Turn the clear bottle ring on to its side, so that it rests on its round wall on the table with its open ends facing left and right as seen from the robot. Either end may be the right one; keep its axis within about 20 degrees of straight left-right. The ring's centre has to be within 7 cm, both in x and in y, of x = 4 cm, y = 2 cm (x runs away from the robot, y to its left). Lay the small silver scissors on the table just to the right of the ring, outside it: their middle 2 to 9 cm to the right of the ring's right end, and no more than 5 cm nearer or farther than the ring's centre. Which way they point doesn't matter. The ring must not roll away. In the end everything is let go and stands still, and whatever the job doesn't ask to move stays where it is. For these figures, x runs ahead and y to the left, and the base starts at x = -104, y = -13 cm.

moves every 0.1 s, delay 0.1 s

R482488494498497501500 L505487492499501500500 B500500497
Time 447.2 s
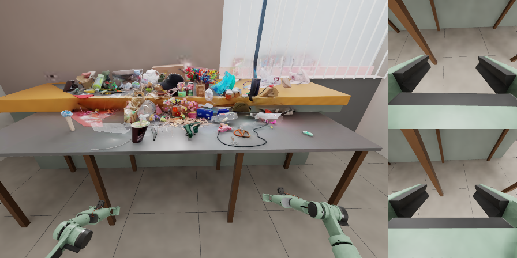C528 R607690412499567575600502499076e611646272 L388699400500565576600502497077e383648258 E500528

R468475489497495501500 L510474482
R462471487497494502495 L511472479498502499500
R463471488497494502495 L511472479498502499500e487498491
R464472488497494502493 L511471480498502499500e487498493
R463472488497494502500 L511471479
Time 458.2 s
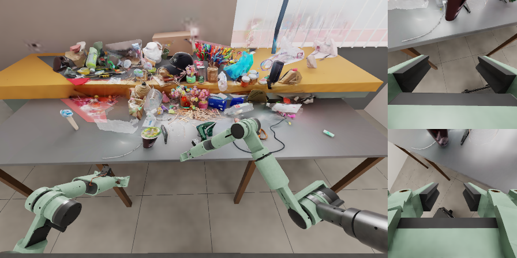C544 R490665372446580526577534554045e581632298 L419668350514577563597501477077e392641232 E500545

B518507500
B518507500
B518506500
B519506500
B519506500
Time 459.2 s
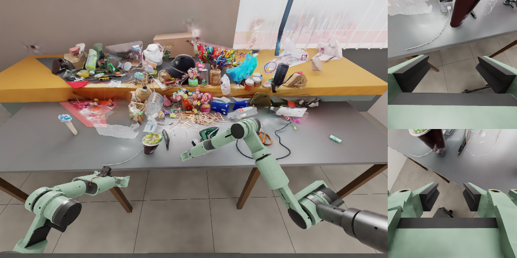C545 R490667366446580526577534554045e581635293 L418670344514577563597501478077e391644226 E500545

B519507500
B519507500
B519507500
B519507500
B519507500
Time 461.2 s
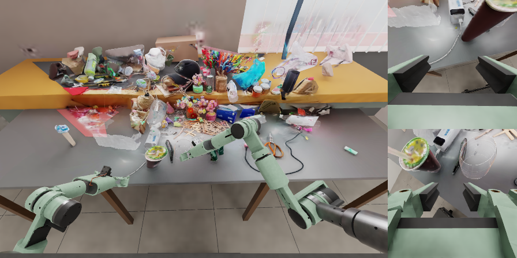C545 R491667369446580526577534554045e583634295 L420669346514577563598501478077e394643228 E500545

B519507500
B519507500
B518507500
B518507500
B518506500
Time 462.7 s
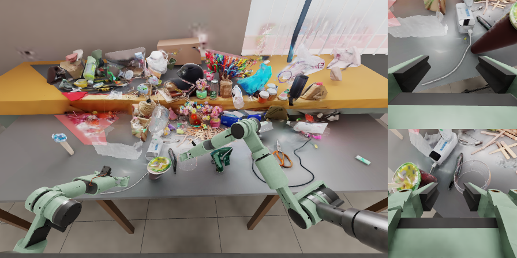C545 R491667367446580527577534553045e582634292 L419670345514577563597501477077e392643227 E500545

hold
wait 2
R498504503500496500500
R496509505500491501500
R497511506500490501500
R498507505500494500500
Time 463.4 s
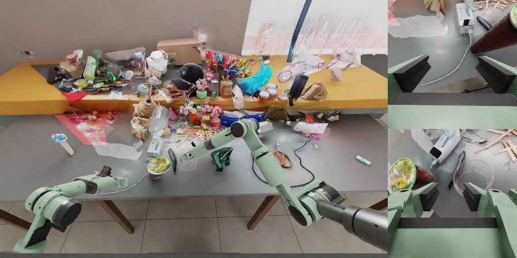C545 R491670368444580522572534560045e583633294 L419670345514577563597501477077e392643227 E500545

R498507505500495500500e507494514
R497509505500492500500e508492516
R497510507500491500500
R497506505500494500500
R497507503500497500489
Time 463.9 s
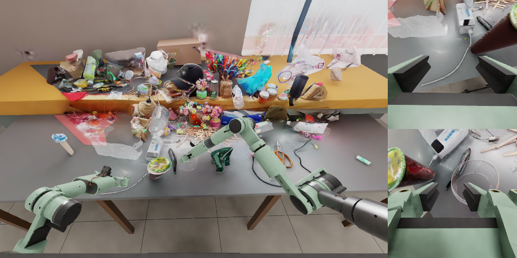C545 R489675370442580514564534569045e585630301 L419670345514577563597501477077e392643227 E500545

R493509502500497500489
R493510502500498500492
R492509502500499500490
R492510502500500500491
R492509502500500500493
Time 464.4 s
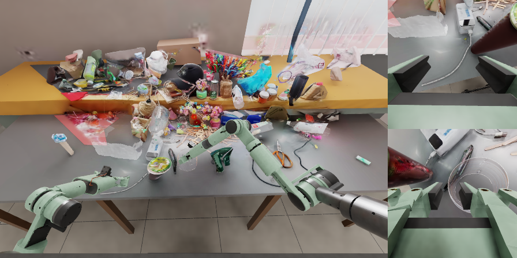C545 R486680372441580512561534571026e583628303 L419670345514577563597501477077e392643227 E500545

R495506501500500500478e502497504
R497502500500500501479e504498504
R499500500500499500488
hold
hold
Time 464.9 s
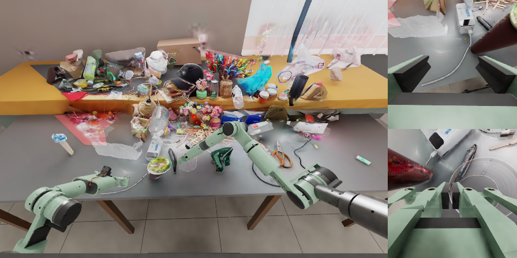C545 R483682372440579512560535572004e583628304 L419670345514577563597501477077e392643227 E500545

hold
R500487500499501501496
R501474500498502502496
R502469501494507506496
R502469502491511510496
R503474502490511511496
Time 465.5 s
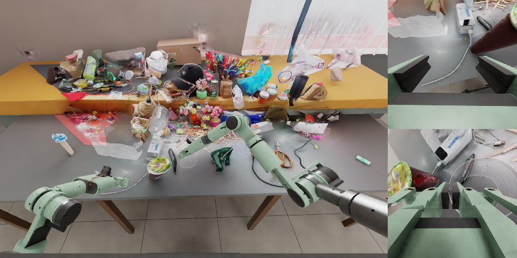C545 R484670373435575512564545563004e584627304 L419670345514577563597501477077e392643227 E500545

R504479502489511510496
R502489501494506505496
R500497500
hold
hold
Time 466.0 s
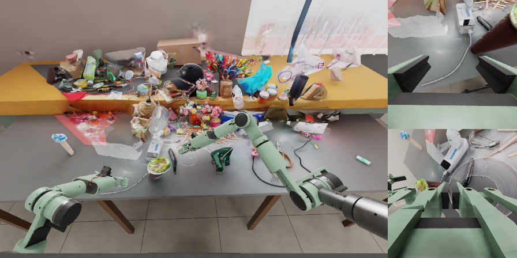C545 R485665374430570511565556551004e585630301 L419670345514577563597501477077e392643227 E500545

R502498501495506505496
R504496502491511510496
R505496501490511511496
R505497501489511510496
R505498502489512510496
R505498502490512511496
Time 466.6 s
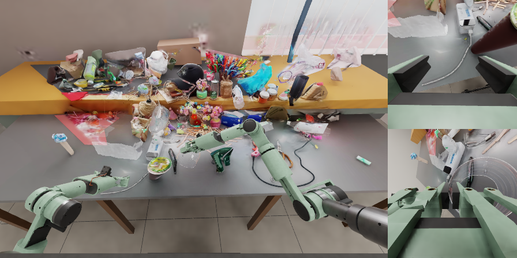C545 R488663374421560514561574528004e587633295 L419670345514577563597501477077e392643227 E500545

R506499501490511511496
R506500501489511511496e506509483
R506501501489512511496e506508482
R506502501489512510496
R506502501489512510496
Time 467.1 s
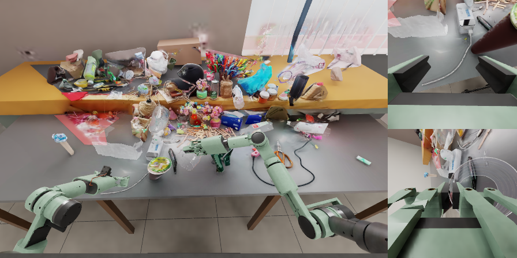C545 R490663375414546522547588499004e588638285 L419670345514577563597501477077e392643227 E500545

R506502500490511511496
R506503500490511511496
R506504500489512511496e502506478
R505505499489512511496e504506478
R506506499490511510496
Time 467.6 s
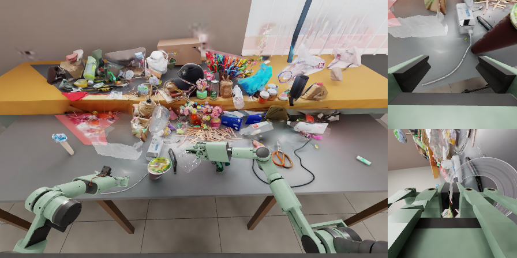C545 R493665376412534534525593472004e586642272 L419670345514577563597501477077e392643227 E500545

R506507499489511510496
R505506498489512511496
R505507497490512510496e499503476
R504507497490510509496e504503480
R503505498494506506496
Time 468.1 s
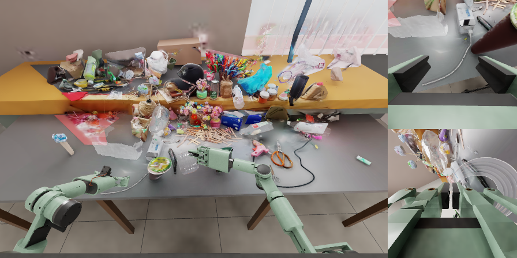C545 R496668375415525547499588452004e584644260 L419670345514577563597501477077e392643227 E500545

R502504498495506506496
R502505498494507506496
R502506498494507506496e507502489
R502504498495505505496e514503494
R503504498496504503496
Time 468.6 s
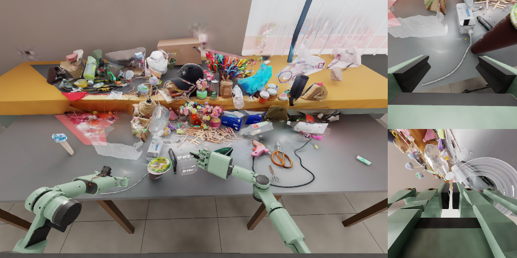C545 R498671374419520555482580443004e584645253 L419670345514577563597501477077e392643227 E500545

R502504498496504504496
R501503498496504504496
R501503499497504504496e508501495
R501503499497504504496e512502497
R502503498497503503496
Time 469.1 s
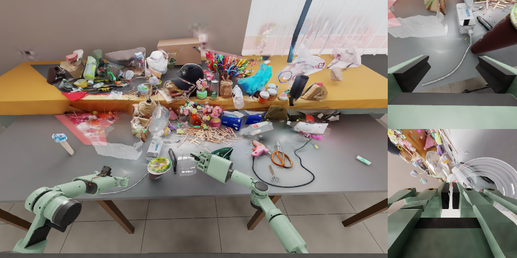C545 R498672374422518560472575440004e586645249 L419670345514577563597501477077e392643227 E500545

R501503498497503502496
R501503499497503503496
R501503498497503503496e507501497
R501503498496504503496e510502497
R502504499496504503496
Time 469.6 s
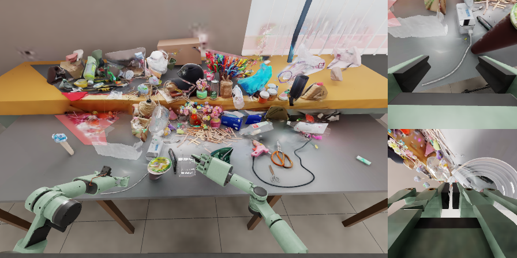C545 R499674373425518563465570438004e587645247 L419670345514577563597501477077e392643227 E500545

R502503499497503503496
R501503498497503503496
Re505501499
Re508501502
hold
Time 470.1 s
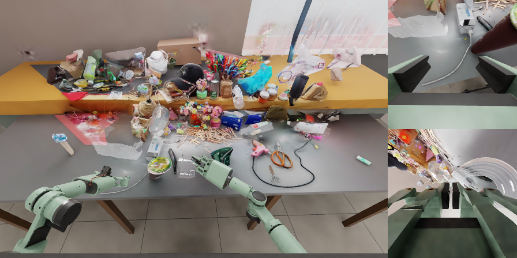C545 R500676372427518566458565436004e588645244 L419670345514577563597501477077e392643227 E500545

hold
hold
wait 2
R500501500
R500503501
R500503500
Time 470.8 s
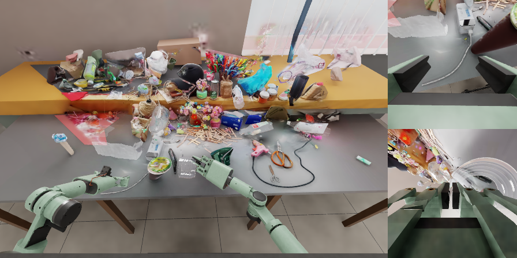C545 R500676372427518566458565436004e589646245 L419670345514577563597501477077e392643227 E500545

R500503500e508501504
R500503500e511501505
R500503500
R501503501
R500503500
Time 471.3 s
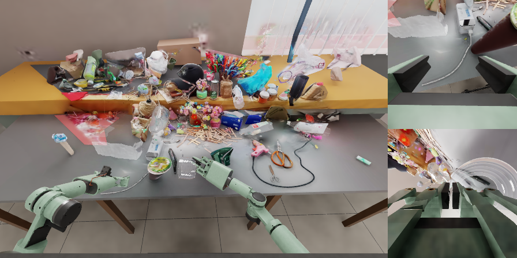C545 R500678372427518566458565436004e591646246 L419670345514577563597501477077e392643227 E500545

R500503500
R500503500e507501504
R500500500
R500500500
hold
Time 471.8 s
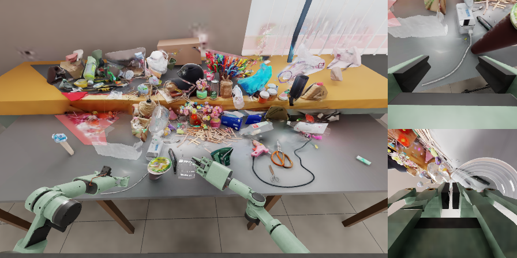C545 R500678372427518566458564436004e592646247 L419670345514577563597501477077e392643227 E500545

hold
R500500500500500500530
R500501500500500500530
R500501500500500500526
R500499500500500500508
hold
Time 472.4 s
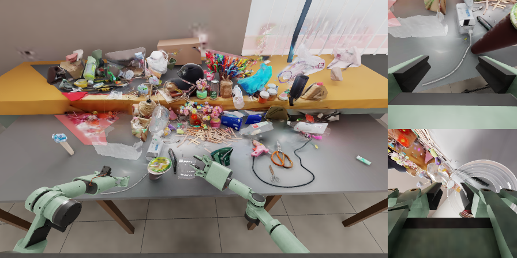C545 R500679372427518566458565436033e592646247 L419670345514577563597501477077e392643227 E500545

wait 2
R506499497
R511499495
R512499494
R508500495
R508499495
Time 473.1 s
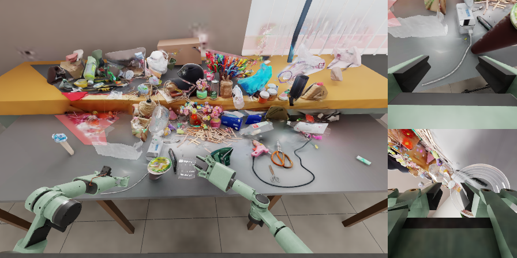C545 R503679371427518566458565437033e595647245 L419670345514577563597501477077e392643227 E500545

R511497493e517500496
R512498493e519500495
R510498495
R514484488
R520470481
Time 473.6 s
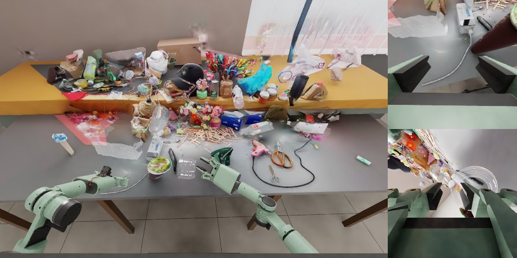C545 R508676367427518566458564436033e604646243 L419670345514577563597501477077e392643227 E500545

R531470484501494493500
R540472491502489486500
R546475496505487482500
R543473496504487483500
R541473494502487484500
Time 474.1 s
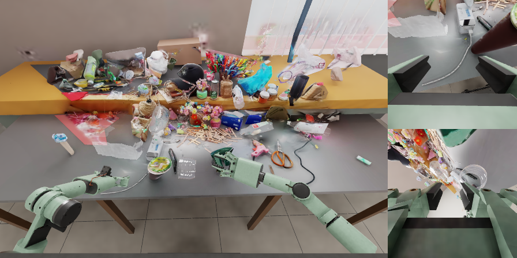C545 R529660359422532553483570431033e640639252 L419670345514577563597501477077e391643227 E500545

R542472495502487484500
R542472495502488485500e542470531
R542472495502488485500e538468531
R524484497501493492500
R506495501
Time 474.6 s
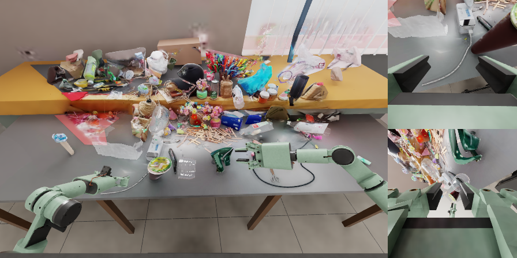C545 R548646357422550538515573434033e660627266 L419669345514577563597501477077e391643227 E500545

hold
hold
hold
R501501502501499499500e499500502
R505506506503498495500e497501504
R509511512506498491500e493503506
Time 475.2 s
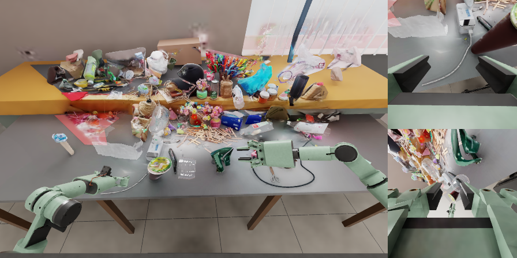C545 R549648357423552537518574435033e660626268 L419670345514577563597501477077e391643227 E500545

R514516519509497488500e489505507
R519521524511495484500e485507510
R524526527511494481500e482508512
R528528528511493479500e480508514
R533530528509492476500e478508516
